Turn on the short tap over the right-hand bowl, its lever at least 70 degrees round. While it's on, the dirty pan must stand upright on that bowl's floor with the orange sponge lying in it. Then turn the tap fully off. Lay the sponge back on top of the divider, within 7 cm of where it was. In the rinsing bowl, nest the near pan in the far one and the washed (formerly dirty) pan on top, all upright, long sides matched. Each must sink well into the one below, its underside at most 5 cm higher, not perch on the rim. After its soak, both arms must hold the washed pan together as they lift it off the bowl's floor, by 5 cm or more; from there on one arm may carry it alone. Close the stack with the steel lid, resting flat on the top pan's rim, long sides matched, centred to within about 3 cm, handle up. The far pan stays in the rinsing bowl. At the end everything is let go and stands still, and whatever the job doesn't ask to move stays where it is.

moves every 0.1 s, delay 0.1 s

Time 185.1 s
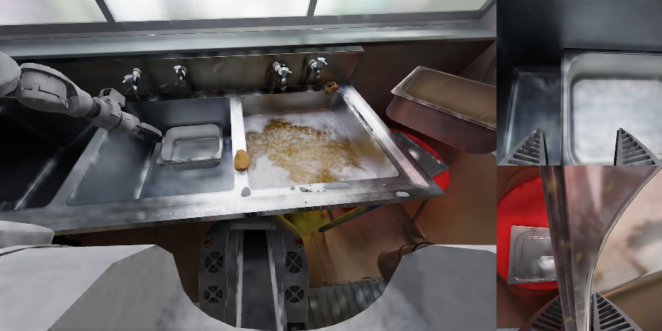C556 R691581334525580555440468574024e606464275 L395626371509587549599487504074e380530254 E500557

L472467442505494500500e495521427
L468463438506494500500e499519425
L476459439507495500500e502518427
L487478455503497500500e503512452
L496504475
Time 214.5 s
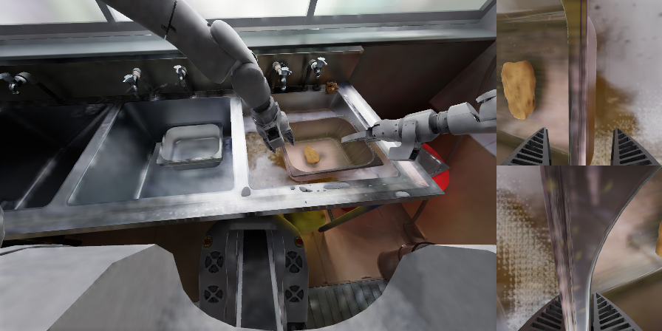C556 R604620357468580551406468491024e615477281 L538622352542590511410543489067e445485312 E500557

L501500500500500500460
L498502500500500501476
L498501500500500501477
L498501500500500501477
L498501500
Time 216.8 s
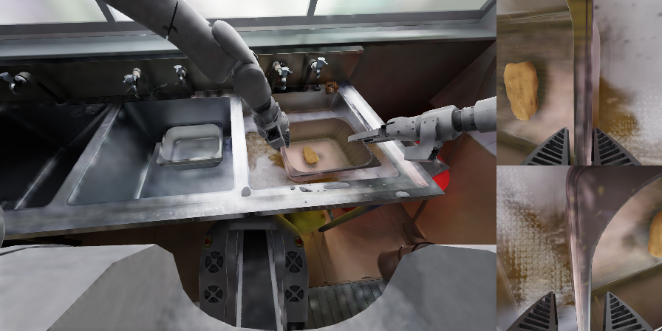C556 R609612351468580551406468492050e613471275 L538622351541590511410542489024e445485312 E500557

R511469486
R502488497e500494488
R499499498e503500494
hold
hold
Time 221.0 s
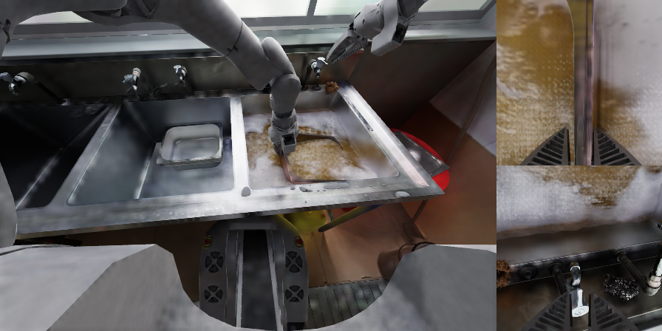C556 R579566409475579556403478489018e581464293 L541637354519598507402519492024e467496314 E500557

R500502502 L500512501
R500502502 L499510501
R500502502 L499511500
R499502503 L499512501
R499502503 L500512501
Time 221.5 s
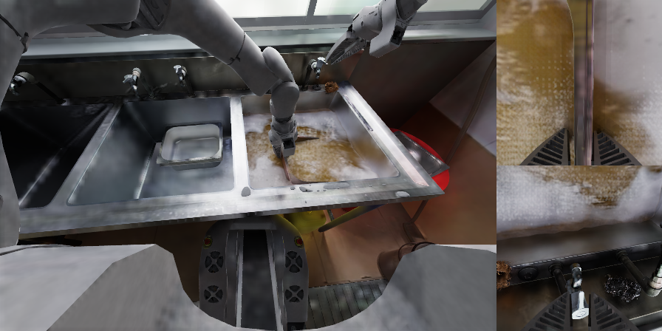C556 R579567410476580556403478490018e581464294 L541641354519598507402520492024e468499315 E500557

R499502503 L500512501
R499501503 L500512501
R499501503 L499513501
R499501503 L499510501
R499502503 L499510500
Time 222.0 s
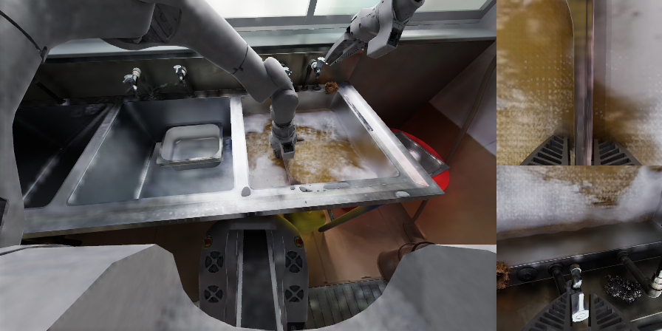C556 R579568410476580556403478490018e581465295 L542647355519598507402519492024e470503316 E500557

R499502503 L500511501
R499502503 L499513501
R499501503 L499512500
R499501503e495503505 L499512500
R499502503e495503505 L500512501
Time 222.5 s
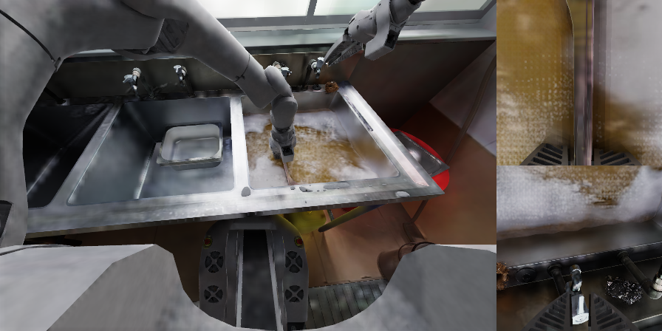C556 R578569411476579556403477490018e580466295 L543651355519598507402519492024e472506316 E500557

R500502502 L499510501
R500501503 L499510500
R500501503 L500511500
R500501503 L500513500
R500501503 L500513500
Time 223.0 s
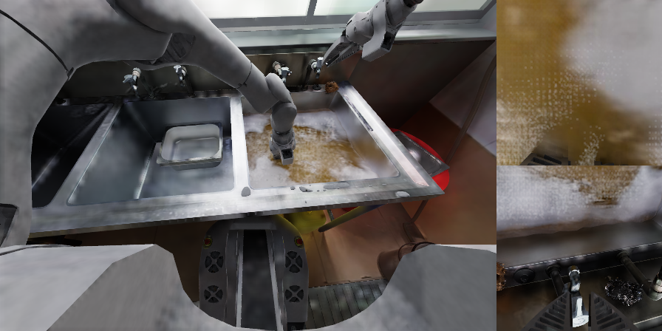C556 R577571412476579556403478489018e579466297 L544655355519598507402520492024e473510317 E500557

R500502503 L499512500
R500502502 L499511500
R500501502 L499510500
R500500502 L499507499
R499501502 L498507499
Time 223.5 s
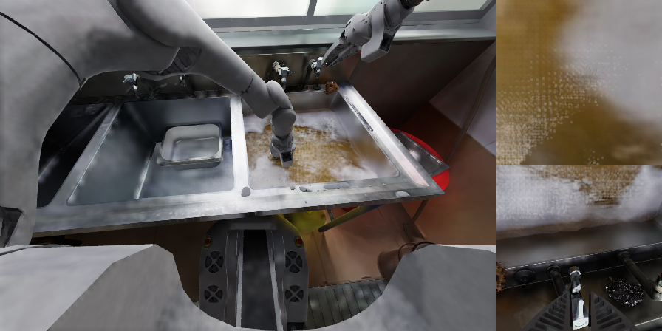C556 R577571413476580555403478490018e579467297 L544659355519598507402520492024e474513317 E500557

R499501503 L498508500
R499501502 L497509499e498511502
R500501502 L496509498e497511502
R500501502 L495510498
R500500502 L494509499
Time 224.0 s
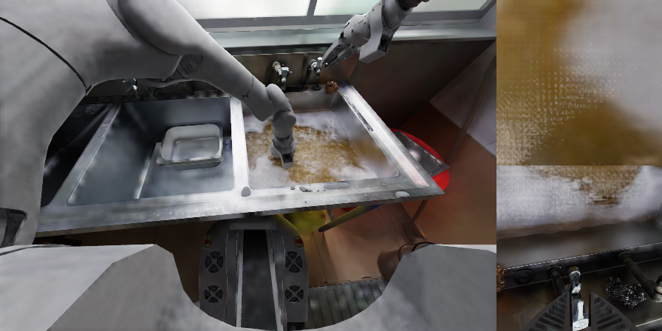C556 R577572413476580556403478490018e579468298 L546661355520598507402521492024e474516317 E500557

R499500502 L495508499
R499500502500500501500 L495507498
L495507498
L494507498
R499501500 L494508498
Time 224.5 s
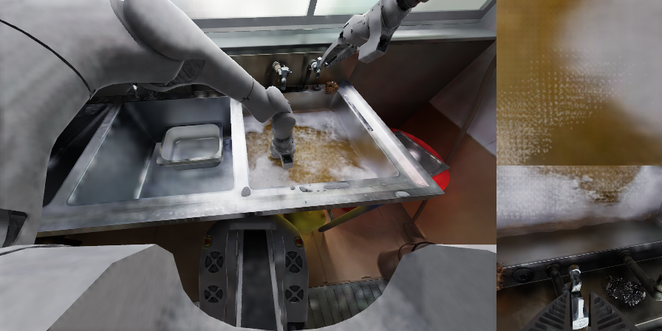C556 R577572414476579556403477489018e579468298 L546663356520598507403521492024e474517317 E500557

L495508498
R499501500 L495507498
L495507498
L495507498e497508501
R500501501 L496507497e496509501
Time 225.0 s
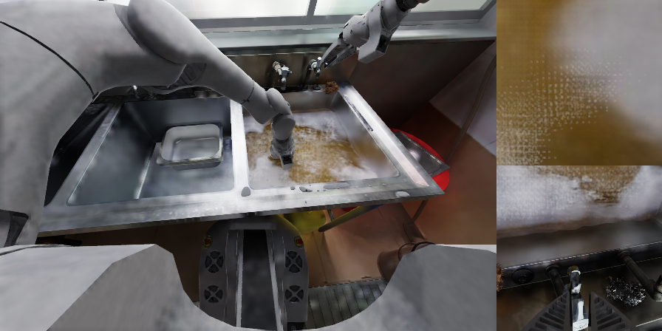C556 R577573414475579556403477490018e579468298 L546664356520598507402520492024e475519317 E500557

Re495501502 L495507497
Re495501502 L494507498
R501501500 L494506499
L495505499
L495504499
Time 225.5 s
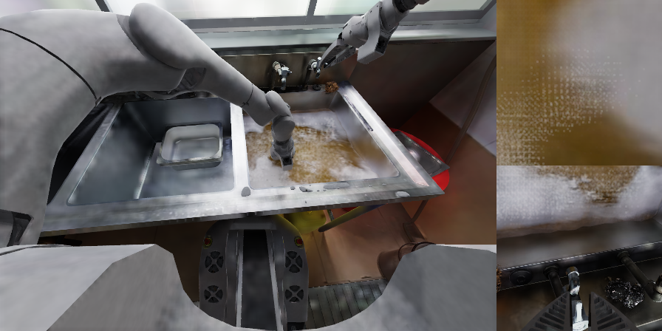C556 R576573414475579555403477489018e578469299 L546666355520598507402521492024e474521317 E500557

L494504499
L494504499
L495504499
L495503499
L496502499
L497501499
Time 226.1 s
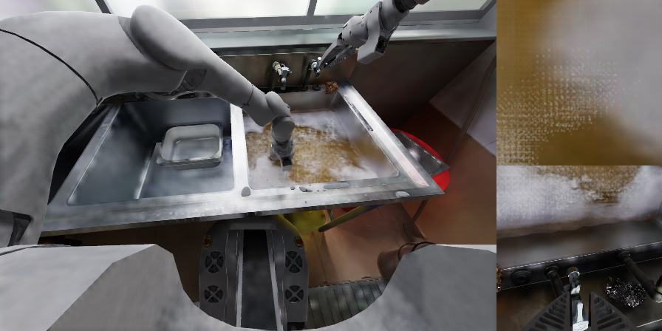C556 R576573414475579555403477490018e578469299 L546666355519598507402520492024e474521317 E500557

hold
hold
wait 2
R502500500502494496500 L500500500500500501517
R505500501505488492500 L500500500500500501517
R506500501506485490500 L502499500500500500515
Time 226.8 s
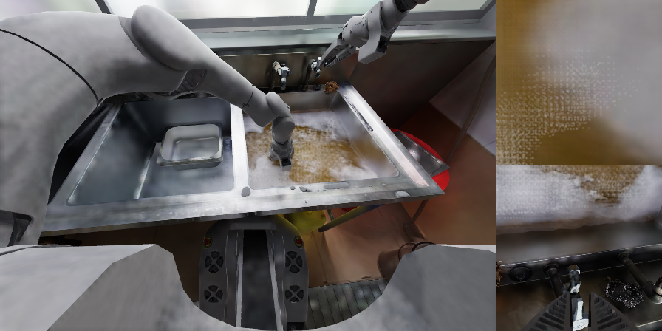C556 R577573415475579556403480484018e578469299 L544667355518598507402518492031e474521317 E500557

R505500501505485489500 L503499500
R506500501505486489500 L503499500
R506501501506486490500e508500497 L503499500
R506501502506485490500e511500497 L502499500
R505497504506485490500 L502499499
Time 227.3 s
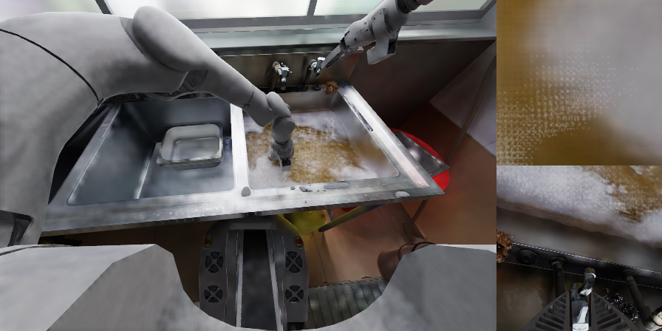C556 R579574415474578557408499460018e578469299 L544667355517598507402518492039e474521317 E500557

R504497504506485490500
R505499503506486490500 Le495503501
R504501503506486490500 Le495503502
R504501503505485490500e510503500 L497502500
R504501504505485490500e512504500 L497501502
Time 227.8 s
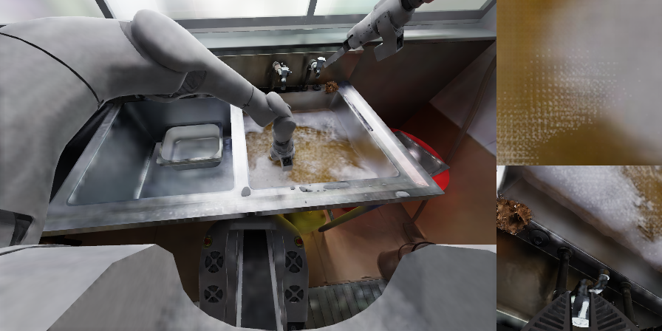C556 R582573418472577558426521436018e580470299 L545667355518598507402519492039e474522318 E500557

R504499506506486491500 L498500501
R503499506506486490500
R504500506506486490500
R503500506506486490500
R502500506506487491500
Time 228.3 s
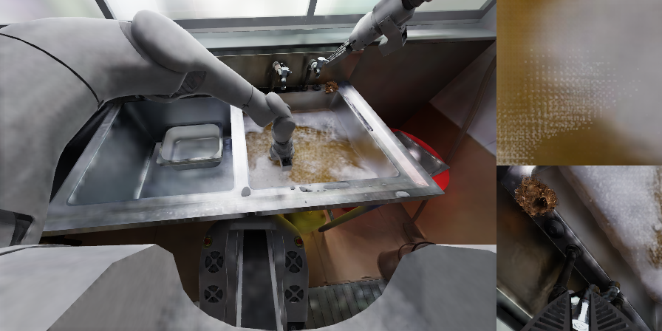C556 R583572421471576558449539423018e583472300 L545667355518598507402518492039e473522318 E500557

R501500505504491494500e507504501
R501500504503492494500e508504501
R502499505503492494500
R500499505504492495500
R501499504503494496500
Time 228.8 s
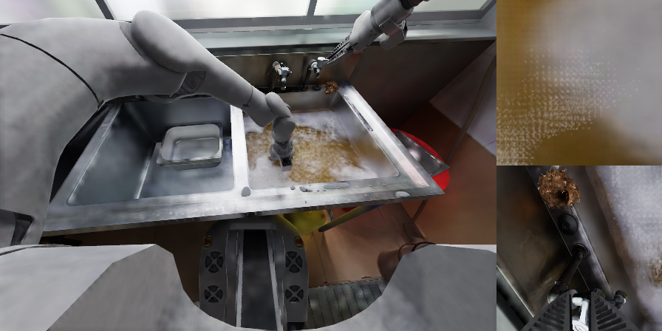C556 R584572423470576558468549419018e585474302 L545667355518598507402518492039e473522318 E500557

R501500503502494496500
R502500503502494496500
R501500503503494496500
R501500503503495496500
R501499503502495496500
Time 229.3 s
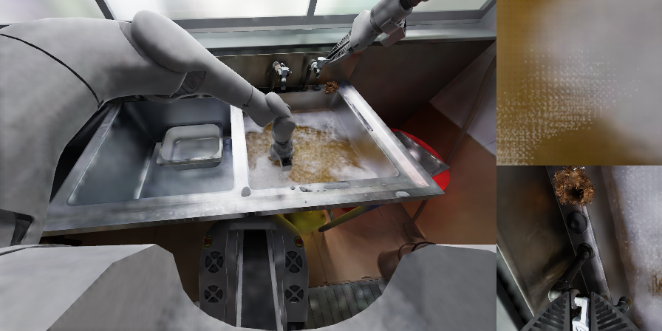C556 R584572424468575558479554418018e586476303 L545667355518598507402518492039e473522318 E500557

R501499502502496496500
R500499502502496497500
R500499503502495497500
R500500503502495496500
R500500503502495496500
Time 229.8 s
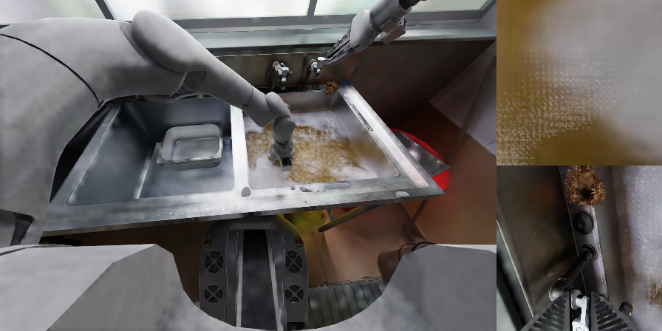C556 R584572425468575558489558419018e586477304 L545667355518598507402518492039e473522318 E500557

R500499503502495496500
R500499504503495496500
R500499503502497498500
hold
hold
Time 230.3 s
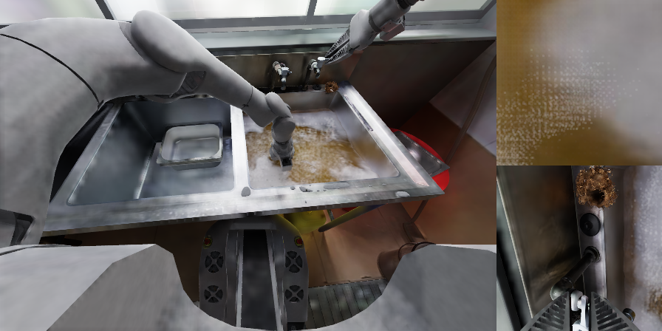C556 R584572427468575558498560420018e586478305 L545667355518598507402518492039e473522318 E500557

hold
hold
R500499497498506504500
R500499494495513509500
R502497492494516511500
R502497492494516510500
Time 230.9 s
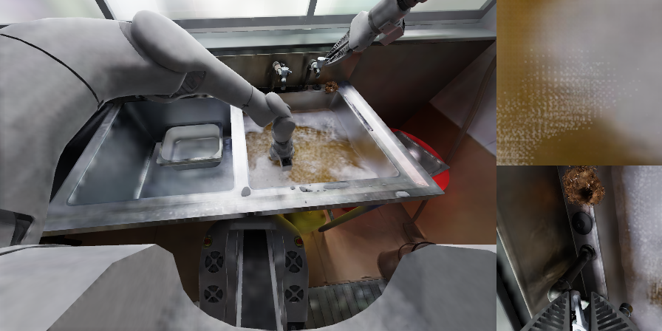C556 R583573425468575558484556419019e586477304 L545667355518598507402518492039e473522318 E500557

R501497493494516510500
R500498492494516511500
R499498492494516511500
R499498492493516511500
R498499492493516510500
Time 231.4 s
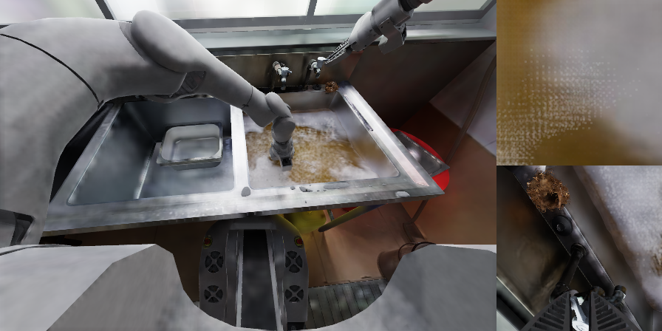C556 R583573422470575559452541423019e585473300 L545667355518598507402518492039e473522318 E500557

R498499492493516510500
R497499492493516511500
R496499493494516511500
R496499493494516511500
R496499494493516511500
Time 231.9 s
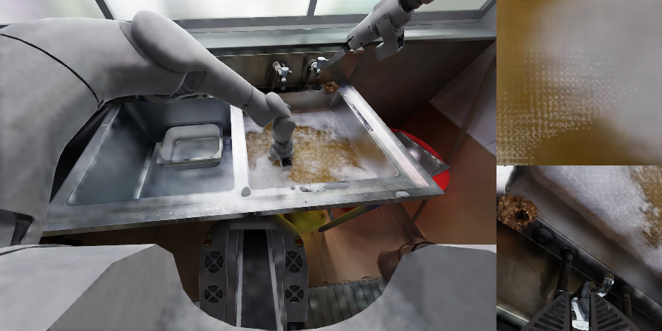C556 R582573419473576558426522437019e584470298 L545667355518598507402518492039e473522318 E500557

R496499495493516511500
R495498495494515510500
R496498497496509506500
R496498497497508506500
R495498498496511508500
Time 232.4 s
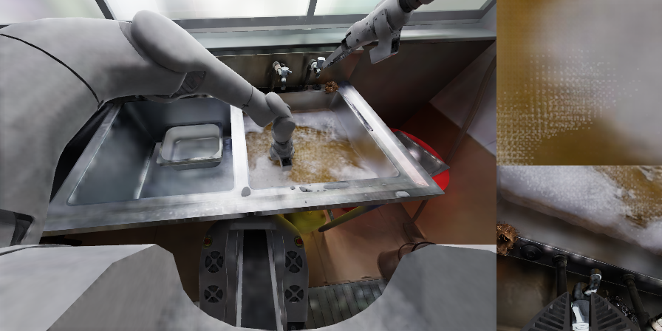C556 R580573416474578557411503455019e584469298 L545667355518598507402518492039e473522318 E500557

R496498497496510507500
R496498498497509506500e493498501
R495497498497509506500e491498501
R496500497496508506500
R498501497496507505500
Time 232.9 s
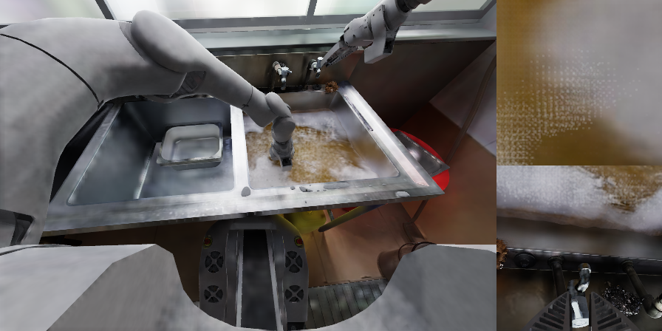C556 R578573416475578557405490471019e582469298 L545667355518598507402518492039e473522318 E500557

R498501498497507504500
R497501498497507505500
R495500498497507506500
R495500498497508506500e491500503
R496500498497505504500e489500503
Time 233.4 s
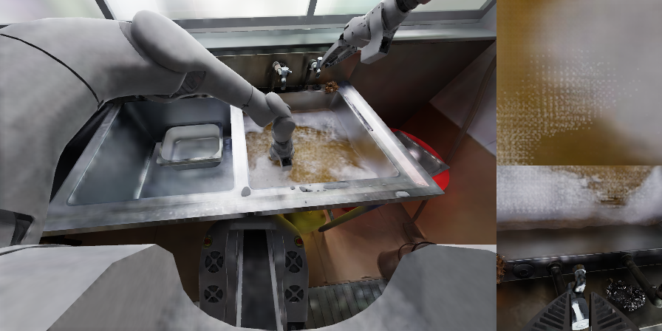C556 R578573415475579556403482482019e582469298 L545667355518598507402518492039e473522318 E500557

R496502497497504503500
R495501498497506505500
R496501498497507505500
R496501498497507505500
R495501498497506504500
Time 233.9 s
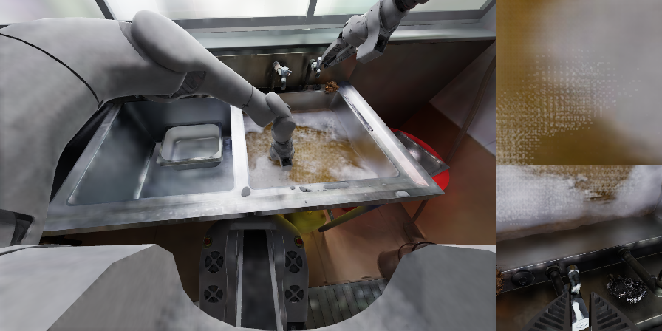C556 R576573415475579556404474494019e580469299 L545667355518598507402518492039e473522318 E500557

R496500498498503502500e493500502
R497500499e493500502
R498501499
R498501499
R498500499
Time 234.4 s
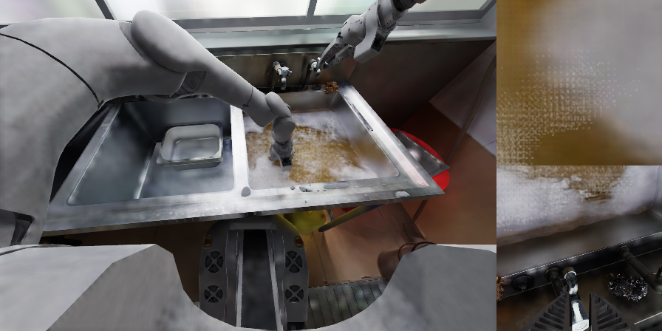C556 R575573414476580555404472499019e579469299 L545667355518598507402518492039e473522318 E500557

hold
R498500499499503503500
R497500499498505504500
R497500499497506505500
R500500500500500500500
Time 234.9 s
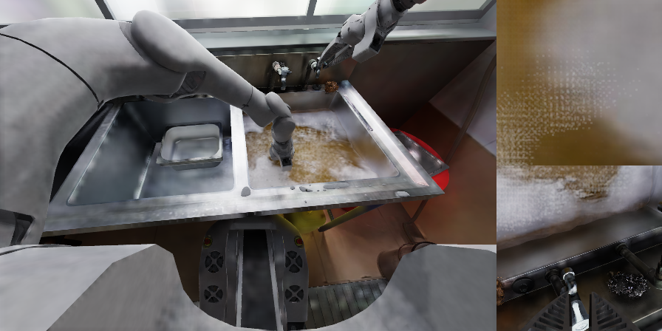C556 R575573414476580555405468505019e579469299 L545667355518598507402518492039e473522318 E500557

R500500500500500500500
hold
hold
hold
hold
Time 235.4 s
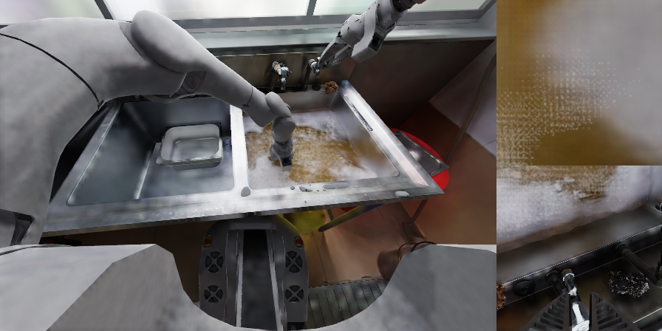C556 R575573414476580554406467506019e579470299 L545667355518598507402518492039e473522318 E500557

R500499500500500500521
R500499500500500500521
R500500500500500500511
hold
hold
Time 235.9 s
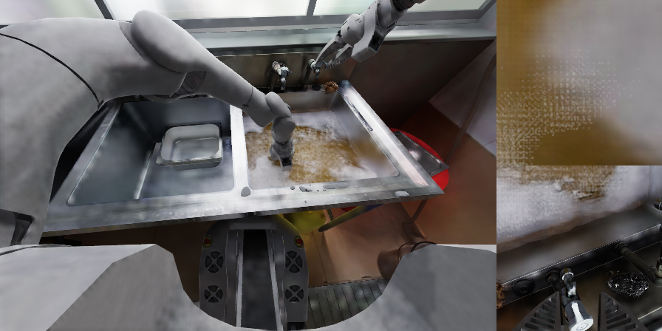C556 R575573414475580555406467506038e579469299 L545667355518598507402518492039e473522318 E500557

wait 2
R504488492
R508475484
R511467480
R509465480
R506477488
R503490496
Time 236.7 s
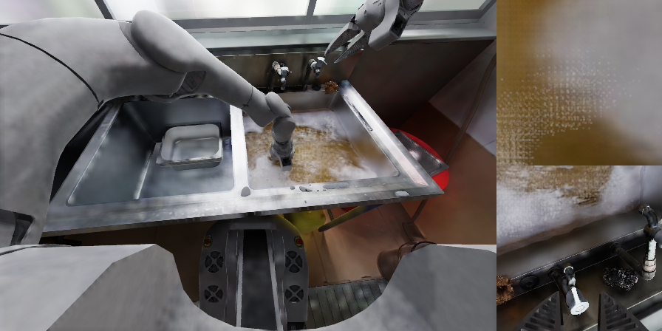C556 R578562407475580554406467506038e579463293 L545667355518598507402518492039e473522318 E500557

R501498498
R501498498
R502498499
R502498499
R501498499
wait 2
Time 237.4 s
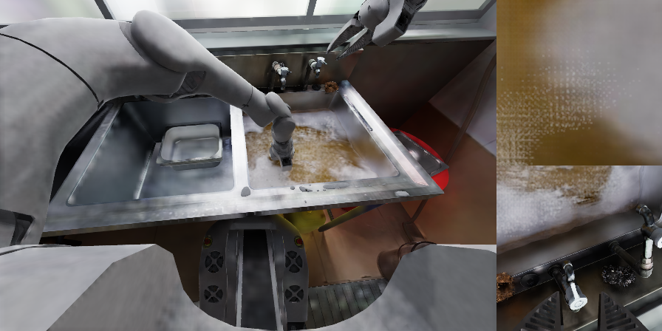C556 R578561407475580555406467506038e579462292 L545667355518598507402518492039e473522318 E500557

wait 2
R502502500500499499500e500500500
R506507501500497496500e499502502
R512514503501495492500e499505506
R516522504501491488500e499508509
R518528505500488485500e499511513
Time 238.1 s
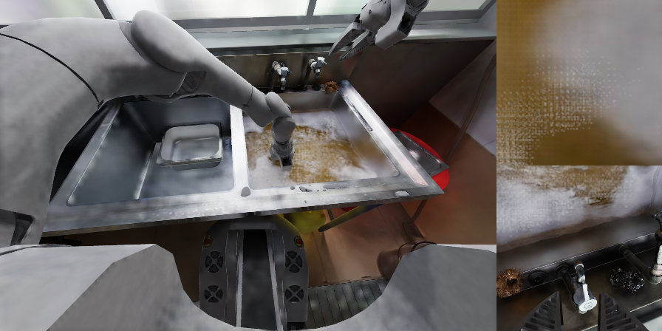C556 R583564407480582554403475501038e579463293 L545667355518598507402518492039e473522318 E500557

R516532506500484483500e498515516
R514535506499480482500e498517517
R510538505499477482500e498519519
R506541504498474482500e497520519
R499544499496471483500e497522519
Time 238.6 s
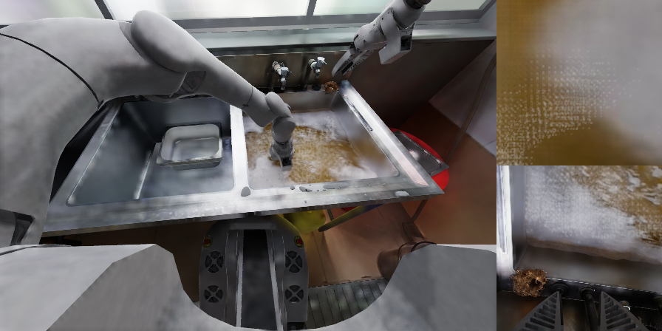C556 R593579409491587548406508468038e578470300 L545667355518598507402518492039e473522318 E500557

R493547495494468484500e498524519
R489550489493467485500e498524518
R486553483492466487500e497524517
R484553475490466490500e497525516
R483552469488467491500e497525515
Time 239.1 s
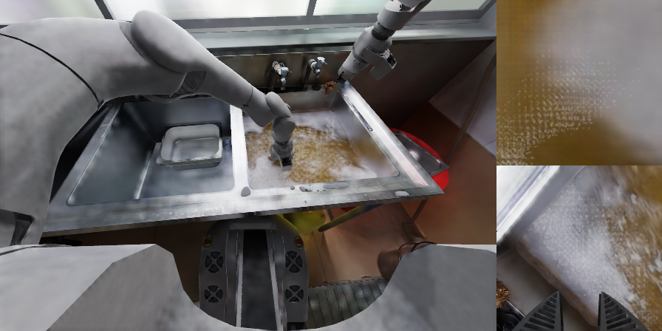C556 R592601404494595532445523420038e577480308 L545667355518598507402518492039e473522318 E500557

R486549464487469492500e498524514
R487545461487471495500e498523512
R490540460487474496500e498521510
R494534462488478497500e498519508
R494527467489482498500e499516507
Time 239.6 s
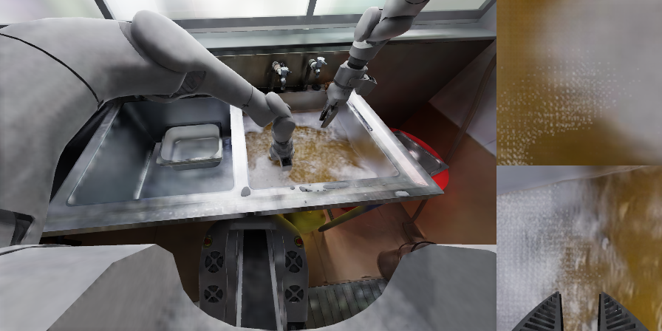C556 R588622386497600507495507400038e576490314 L545667355518598507402518492039e473522318 E500557

R496520474492487499500e499512505
R495513485495492500500e499507503
R496507493498497500500e500504501
R496504497
R497502499
